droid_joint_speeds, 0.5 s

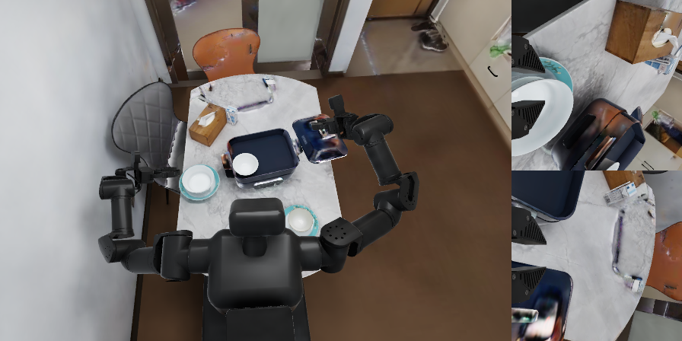R joints -67 -63 42 -92 -76 67 8, 622 -316 266, 61 35 -71, 47 -88 -4, 27. L joints -14 51 6 -82 28 49 -74, 484 360 106, 38 -78 -50, -62 -61 49, 33. Camera -187 13 1293, 49 -3 -87, -4 -100 1

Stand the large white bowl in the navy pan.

[0.04, -0.02, -0.07, 0.01, 0.06, -0.01, -0.03, 0.75, 0.00, 0.00, 0.00, 0.00, 0.00, 0.00, 0.00, 0.70]
